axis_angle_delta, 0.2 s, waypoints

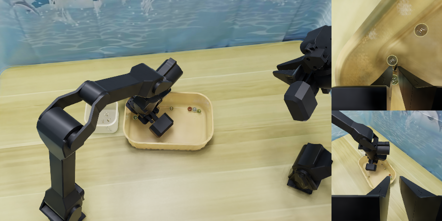R 120 -186 374, 55 57 -61, 72 -69 1, 13. L 264 94 18, 24 18 -96, -76 -58 -29, 5. Camera -226 89 935, 47 -7 -88, -16 -99 -1

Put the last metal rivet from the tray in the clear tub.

right position: 0.4 0.3 -0.3; rotation: -0.64 0.69 0.32 1.7; gripper: 1.4
left position: -0.7 -0.4 2.5; rotation: -0.60 0.78 0.18 0.3; gripper: 0.0
